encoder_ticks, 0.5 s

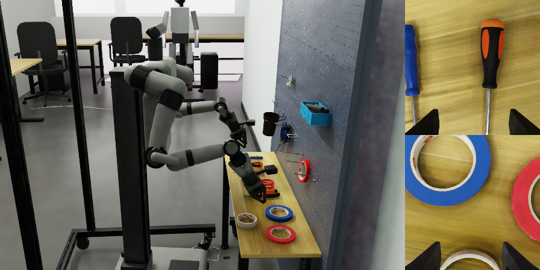R joints 16 25 1 -128 1 72 -22, 477 -232 111, 48 14 -87, 27 -96 -1, 41. L joints 28 38 22 -132 24 67 -16, 420 339 115, 50 -7 -86, -13 -99 0, 47. Torso joints 640. Base. Camera 352 -1697 907, -7 94 -34, 100 7 0
2233,2337,2064,597,2059,2871,1801,41,2370,2485,2300,546,2317,2811,1866,47,640,0,0,2048

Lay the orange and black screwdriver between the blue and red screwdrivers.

2233,2337,2064,597,2059,2871,1801,42,2372,2485,2299,546,2317,2814,1867,48,640,0,0,2048
